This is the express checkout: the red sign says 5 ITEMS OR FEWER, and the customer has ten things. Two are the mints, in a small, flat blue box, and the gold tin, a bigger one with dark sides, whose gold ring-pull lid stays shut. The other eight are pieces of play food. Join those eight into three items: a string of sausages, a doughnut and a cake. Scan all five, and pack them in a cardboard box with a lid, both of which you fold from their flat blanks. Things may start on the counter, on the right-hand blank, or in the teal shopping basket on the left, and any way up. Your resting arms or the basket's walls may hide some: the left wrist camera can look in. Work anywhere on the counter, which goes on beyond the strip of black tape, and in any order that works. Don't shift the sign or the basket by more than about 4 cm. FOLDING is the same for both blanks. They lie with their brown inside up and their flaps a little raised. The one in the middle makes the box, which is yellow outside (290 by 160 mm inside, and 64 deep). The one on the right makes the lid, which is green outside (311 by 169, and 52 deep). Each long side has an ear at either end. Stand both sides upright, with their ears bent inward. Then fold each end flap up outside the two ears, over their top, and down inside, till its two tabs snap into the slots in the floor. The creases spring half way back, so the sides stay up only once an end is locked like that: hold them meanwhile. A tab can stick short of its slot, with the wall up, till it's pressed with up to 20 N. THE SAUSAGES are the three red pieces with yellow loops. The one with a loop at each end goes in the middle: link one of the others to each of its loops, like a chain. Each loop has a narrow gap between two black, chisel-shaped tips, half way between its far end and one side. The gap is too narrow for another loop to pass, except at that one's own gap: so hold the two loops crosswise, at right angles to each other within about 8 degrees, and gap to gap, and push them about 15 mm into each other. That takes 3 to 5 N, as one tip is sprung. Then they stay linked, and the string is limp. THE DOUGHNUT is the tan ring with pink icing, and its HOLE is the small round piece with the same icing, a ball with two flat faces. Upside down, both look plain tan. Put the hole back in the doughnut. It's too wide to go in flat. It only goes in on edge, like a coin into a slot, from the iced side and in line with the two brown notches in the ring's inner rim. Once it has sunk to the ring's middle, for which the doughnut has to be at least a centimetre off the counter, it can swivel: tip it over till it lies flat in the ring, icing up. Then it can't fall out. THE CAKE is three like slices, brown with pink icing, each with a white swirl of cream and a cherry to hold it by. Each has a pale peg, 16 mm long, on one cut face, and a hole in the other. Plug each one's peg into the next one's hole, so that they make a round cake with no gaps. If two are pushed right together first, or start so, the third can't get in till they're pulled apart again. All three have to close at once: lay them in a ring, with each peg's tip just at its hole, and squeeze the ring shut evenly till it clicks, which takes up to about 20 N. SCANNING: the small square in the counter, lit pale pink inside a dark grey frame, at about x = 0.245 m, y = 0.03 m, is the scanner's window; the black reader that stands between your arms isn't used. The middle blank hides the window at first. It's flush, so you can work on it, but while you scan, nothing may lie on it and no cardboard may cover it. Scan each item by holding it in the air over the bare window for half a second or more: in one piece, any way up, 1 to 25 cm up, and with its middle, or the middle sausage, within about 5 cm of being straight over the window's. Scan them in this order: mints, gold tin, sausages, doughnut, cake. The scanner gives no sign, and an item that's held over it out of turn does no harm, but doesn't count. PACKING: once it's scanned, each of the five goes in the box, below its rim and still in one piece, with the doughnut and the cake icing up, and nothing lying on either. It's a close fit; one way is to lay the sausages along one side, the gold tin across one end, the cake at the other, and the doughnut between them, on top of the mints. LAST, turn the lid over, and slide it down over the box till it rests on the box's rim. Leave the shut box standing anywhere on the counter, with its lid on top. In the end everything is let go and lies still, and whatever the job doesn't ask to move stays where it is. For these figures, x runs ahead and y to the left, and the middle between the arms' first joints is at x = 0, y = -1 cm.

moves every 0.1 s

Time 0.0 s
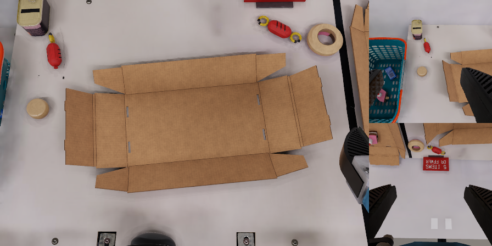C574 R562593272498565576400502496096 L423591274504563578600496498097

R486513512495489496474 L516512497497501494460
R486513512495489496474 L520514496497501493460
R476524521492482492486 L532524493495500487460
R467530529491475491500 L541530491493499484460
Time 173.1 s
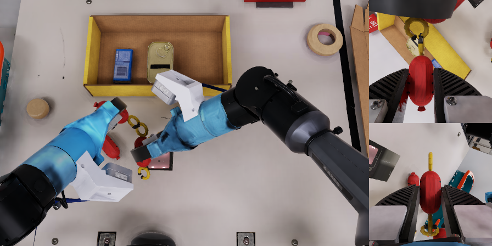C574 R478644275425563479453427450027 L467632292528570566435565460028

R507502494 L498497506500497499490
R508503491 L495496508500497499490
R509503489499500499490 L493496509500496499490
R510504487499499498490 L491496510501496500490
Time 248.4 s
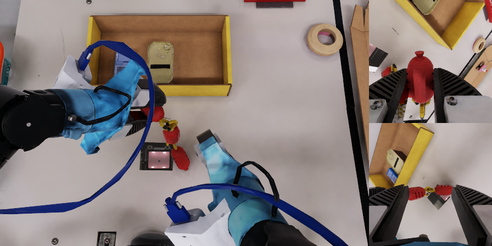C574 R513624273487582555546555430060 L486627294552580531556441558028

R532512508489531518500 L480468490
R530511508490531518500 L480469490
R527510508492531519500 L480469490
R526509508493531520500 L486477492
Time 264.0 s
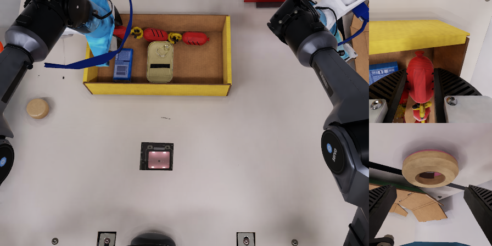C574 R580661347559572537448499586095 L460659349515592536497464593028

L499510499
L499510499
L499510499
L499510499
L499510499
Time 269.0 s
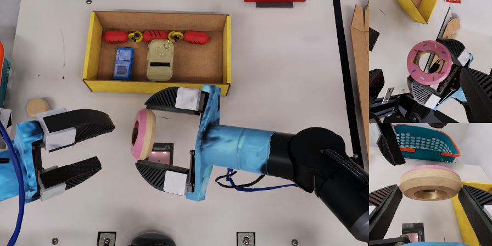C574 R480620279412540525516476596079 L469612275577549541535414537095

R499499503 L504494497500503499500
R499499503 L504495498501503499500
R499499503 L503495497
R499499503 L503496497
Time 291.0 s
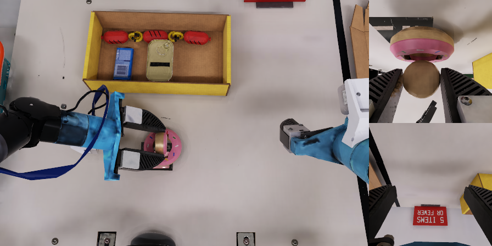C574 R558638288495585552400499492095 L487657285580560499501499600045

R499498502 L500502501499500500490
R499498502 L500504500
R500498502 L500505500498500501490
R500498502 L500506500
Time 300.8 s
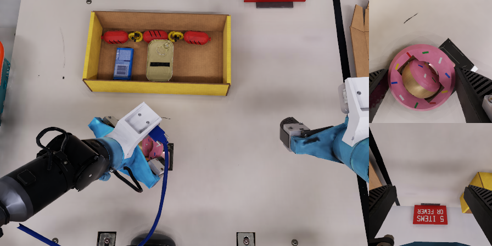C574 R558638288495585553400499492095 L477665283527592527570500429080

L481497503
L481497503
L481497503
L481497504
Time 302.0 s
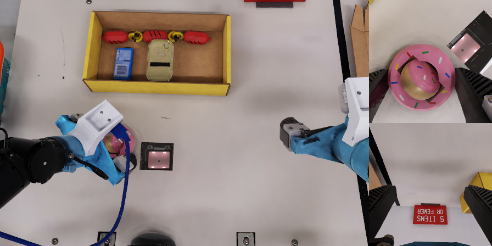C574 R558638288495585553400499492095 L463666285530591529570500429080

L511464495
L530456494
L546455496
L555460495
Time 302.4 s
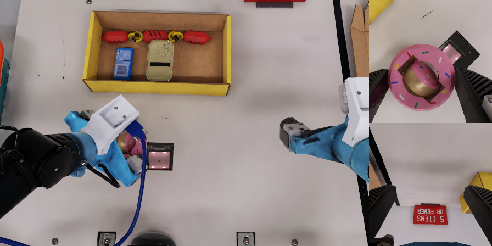C574 R558638288495585553400499492095 L473655283529591528569500428080

L557463494
L537477495
L517488498
L504496499
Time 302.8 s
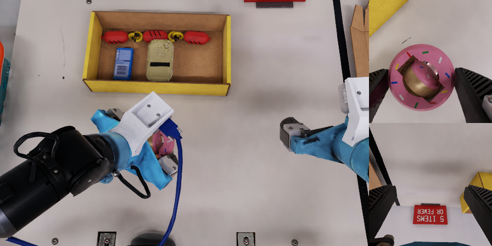C574 R558638288495585553400499492095 L484648281529591529570500429080

L500497501
L501496501
L502495502
L502495502
L502495502
L502495502
L502495502
L502495502
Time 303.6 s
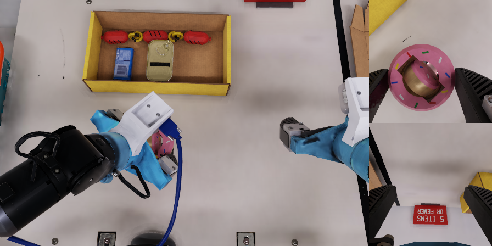C574 R558638288495585553400499492095 L484648281528592528570500429080

L502496501
L501497501
hold
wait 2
L495511500
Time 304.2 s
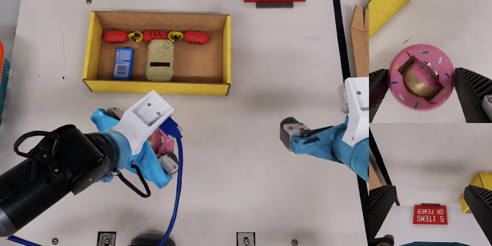C574 R558638288495585553400499492095 L484648282528591529570501429080

L489522500499500501490
L484532501498500502490
L482535502498500502490
L485534501498500502490
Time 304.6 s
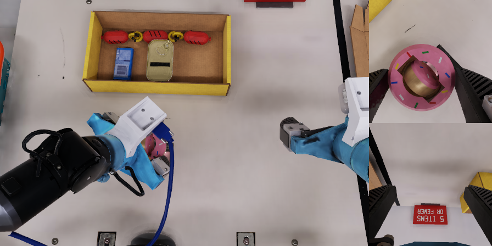C574 R558638288495585553400499492095 L479657282526593527570501428080

L488530501
L494524501
L498519501
L503512501
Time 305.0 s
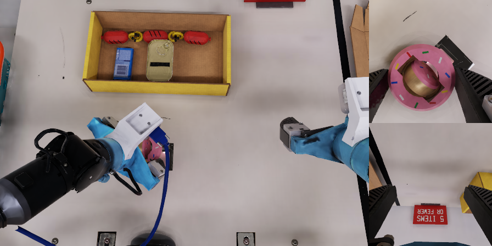C574 R558638288495585553400499492095 L478664282525593526569502428080

L507508500
L509505499
L511503499
L512501500
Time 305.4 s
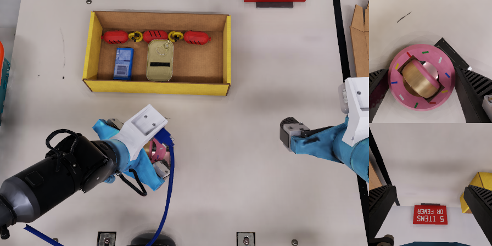C574 R558638288495585553400499492095 L480665281525593526570501429080

L512500501
L512499501
L512499500
L508492500
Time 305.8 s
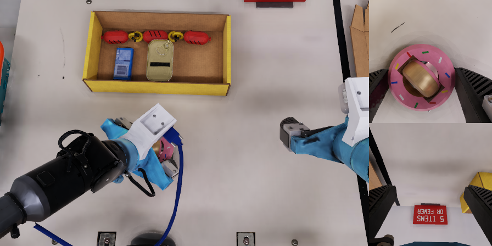C574 R558638288495585553400499492095 L483665282526593527570501429080

L504484499
L501487499
L500491498
L496498499
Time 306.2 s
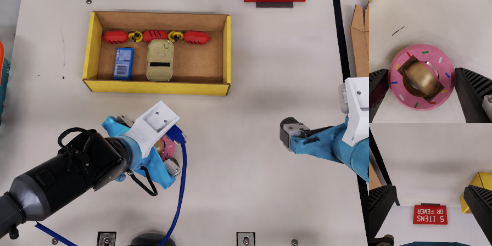C574 R558638288495585553400499492095 L484662282525593526570501429080

L492502500
L486503500
L481503501
L479501501
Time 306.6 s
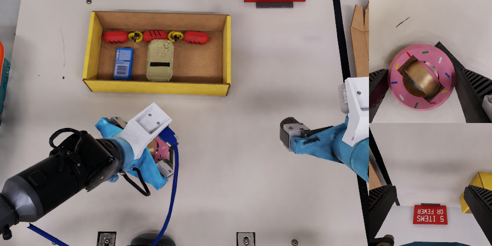C574 R558638288495585553400499492095 L480664282524594525570502428080

L480501501
L480501501
L480502501
L479502501
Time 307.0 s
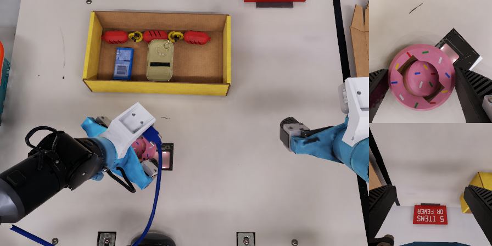C574 R558638288495585553400499492095 L473664282524594525570501428080

L479502501
L479501501
L480501501
L480501501
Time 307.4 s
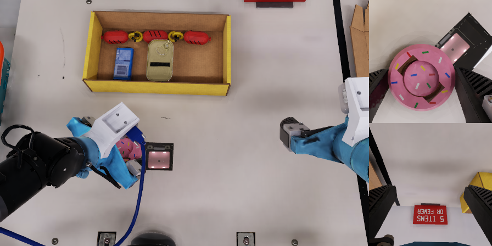C574 R558638288495585553400499492095 L467665282525594525569501428080

L479501501
L480502501
L482503501
L484503501
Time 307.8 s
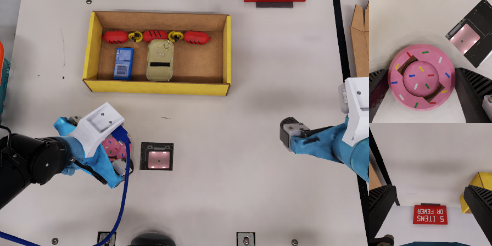C574 R558638288495585553400499492095 L461666283525593525569501428080

L485504500
L489503499
L493503498
L500486497
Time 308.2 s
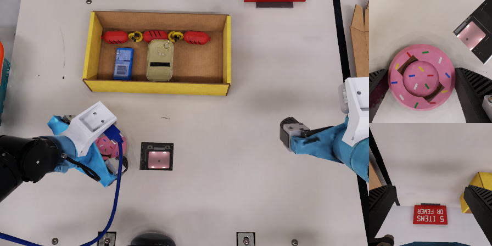C574 R558638288495585553400499492095 L458666283526593526569501428080

L505469496
L521464496
L536466496
L545472495
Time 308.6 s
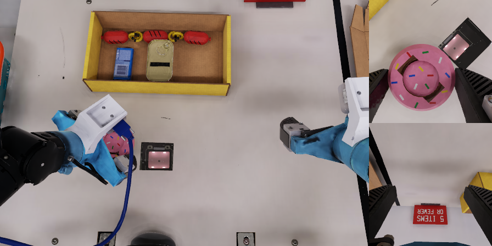C574 R558638288495585553400499492095 L466656283526593527569501428080

L546476495
L547479495
L547481495
L530488497
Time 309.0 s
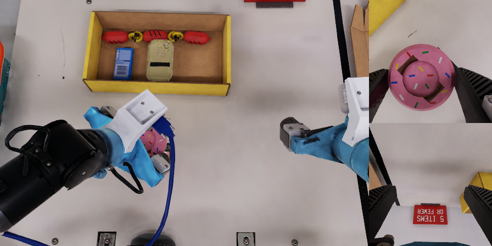C574 R558638288495585553400499492095 L482648282526593527569501428080

L513495498
L501501498
L498503499
L499502499
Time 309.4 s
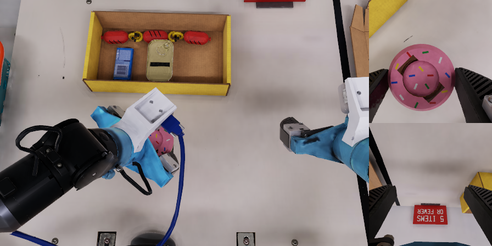C574 R558638288495585553400499492095 L484647282526593527570501429080

L500502499
L500502499
L500502499
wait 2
L495494513500501500490
L489486528500503500490
L483487545501505500490
L481492554502506500490
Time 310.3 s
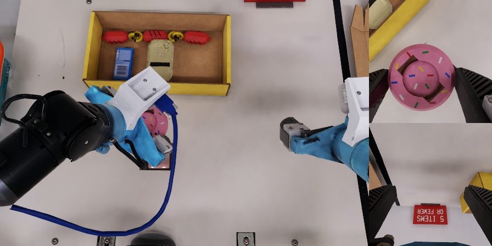C574 R558638288495585553400499492095 L481644292526593527568502427080

L480498557502506500490
L479500558501506500490
L479499558501507499490
L480498558501507499490
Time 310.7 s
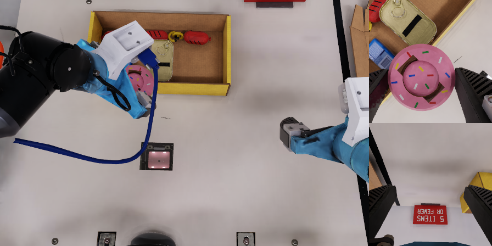C574 R558638288495585553400499492095 L474645312527593526563503423080

L480498557502507499490
L480498557502507499490
L482505548499506500490
L485513540496506500490
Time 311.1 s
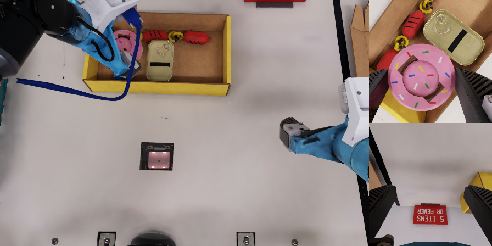C574 R558638288495585553400499492095 L467646331528593525558504419080

L491511522495504500490
L496506508497502499490
hold
L501495499
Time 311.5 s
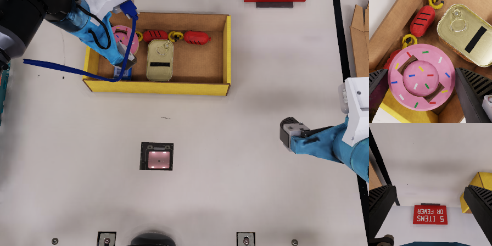C574 R558638288495585553400499492095 L465650334528594521556502417080

L501495500
L501495499
L500495499
L500495500
L501495499
L501495499
L501495499
L500495499
L500495500
L500496500
L500496499
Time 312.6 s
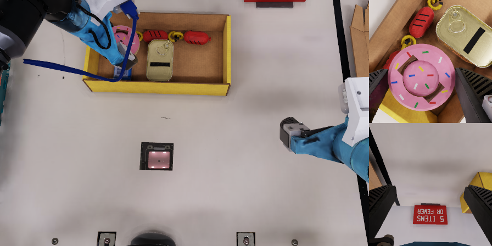C574 R558638288495585553400499492095 L465650334528594521556501417080

L500496499
L501500500
L501504501500500500490
L501510502
L501516502
L501520502
L502522501
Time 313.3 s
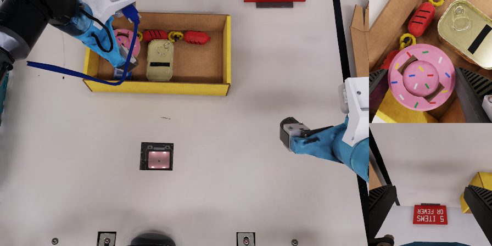C574 R558638288495585553400499492095 L465654335528594521557501418080

L502521501
L503520501
L502513501
L502507501
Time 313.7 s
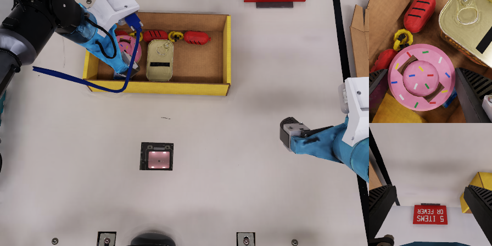C574 R558638288495585553400499492095 L465660335528594520556501417080

L502503501
L502501501
L502501500501500499514
L502501500500500499508
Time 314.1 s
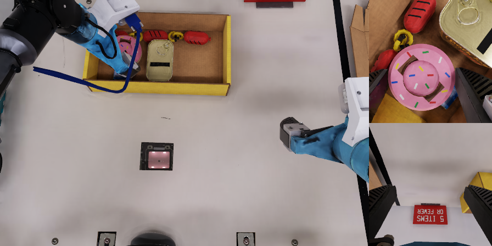C574 R558638288495585553400499492095 L465660335528594521556502417084

L502501500500500499506
L502501500
hold
hold
L502491499
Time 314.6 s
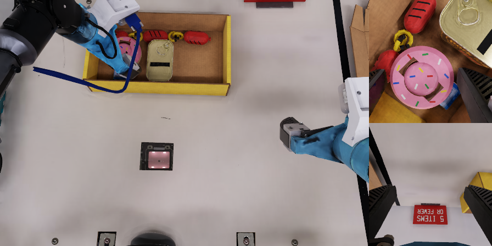C574 R558638288495585553400499492095 L465660335528594521556502417088

L502481499
L501472499
L500468498
L499476497
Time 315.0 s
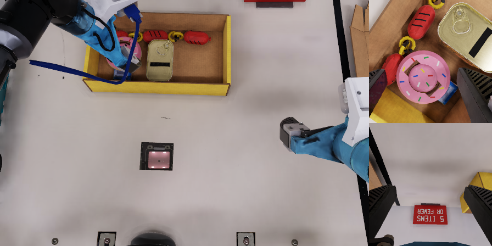C574 R558638288495585553400499492095 L466653336529593521556501417088

L498485497
L498493497
L498496498
L498495498
L498495498
L499496498
L499495499
L498496499
L498495499
L499496498
L499496498
L499496498
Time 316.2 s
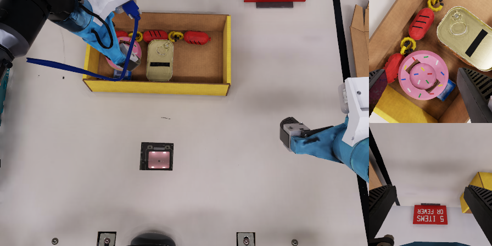C574 R558638288495585553400499492095 L466651335529593520556501417088

L494475496506499498463
L490454494511497496463
L470462487508489498477
L452479482503480499495
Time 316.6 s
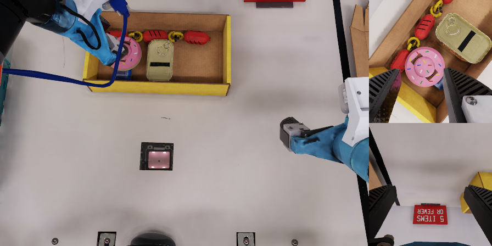C574 R558638288495585553400499492095 L462640332530591529560505420052

L438499476497475500500
L432509474495473501500
L432510474495473501500
L433508474496473501500
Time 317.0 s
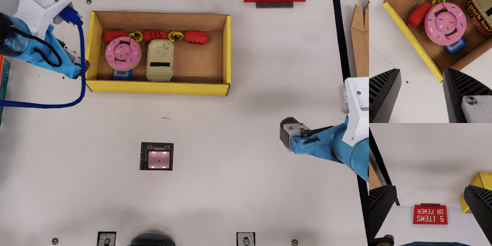C574 R558638288495585553400499492095 L441642322520593530581502441052

L434507474496473501500
L434507473496474501500
L434507472496474501500
L434507471496474501500
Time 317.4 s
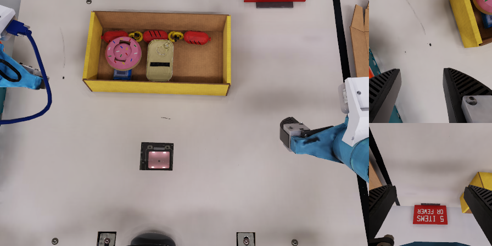C574 R558638288495585553400499492095 L421644314510595529594500467052

L434507471496474501500
L435508470496474500500
L435508469496474500500
L435508468495474500500
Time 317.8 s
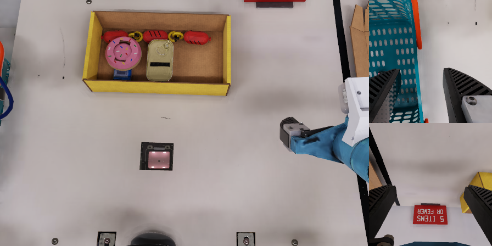C574 R558638288495585553400499492095 L399646305502596527600499496052

L436508467495475500500
L437508466494475500500
L437509465494475499500
L437510465494474499500
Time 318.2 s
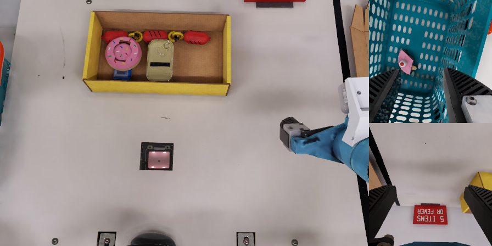C574 R558638288495585553400499492095 L378648295495597522597500525052

L443521469494477499500
L450530473495479499500
L467542483496487499500
L481550491498493499500
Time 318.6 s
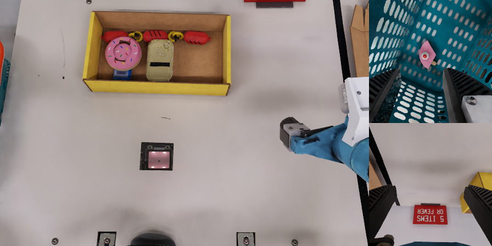C574 R558638288495585553400499492095 L364656288492598517590500545052

L492556495
L496557497
L498556499
L498556499
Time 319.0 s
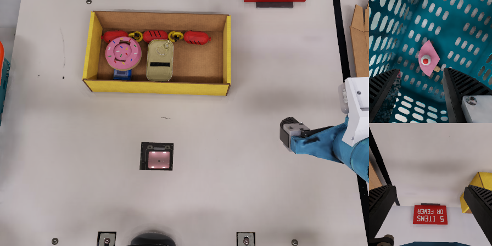C574 R558638288495585553400499492095 L363674288492599515589500545052

L498556499
L499556498
L499538498
L499520497
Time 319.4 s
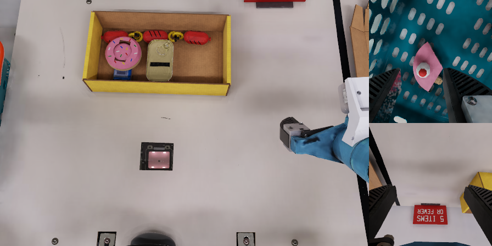C574 R558638288495585553400499492095 L363689288492598515589500545052

L499508497
L499504497
L500505496
L500505496
L500505496
L500505496
L500505496
L500505496
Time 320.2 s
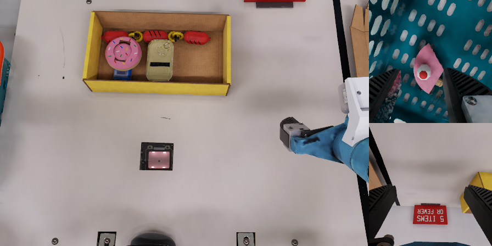C574 R558638288495585553400499492095 L362689288492598516589500546052

L501504496
L501503497
L501502498
L501501499
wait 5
L501510499
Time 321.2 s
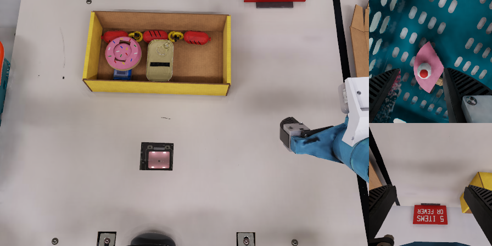C574 R558638288495585553400499492095 L363690287492598516589500546052

L502520499500501500500
L502524499
L501523500
L499513501
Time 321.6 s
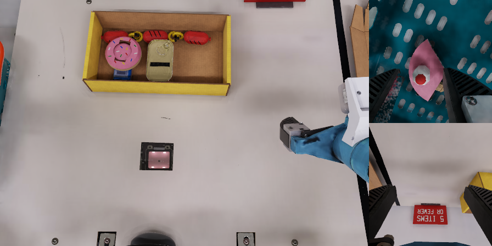C574 R558638288495585553400499492095 L363698287493599515589500545052

L499506501
hold
hold
L499501501500500500460
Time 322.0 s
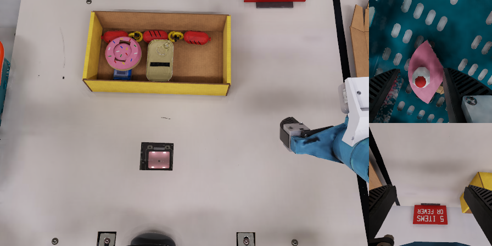C574 R558638288495585553400499492095 L363698287493598516589500545045

L499501501500500500460
L499501500500501500462
L501502499499501500481
L501502500499501500481
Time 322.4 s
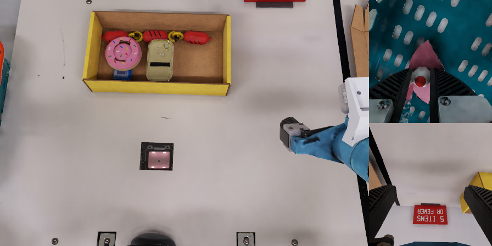C574 R558638288495585553400499492095 L363698287492598516589500545020

L501502500499500500481
L501478499500501501490
L501455499501500501490
L501435499502501502490
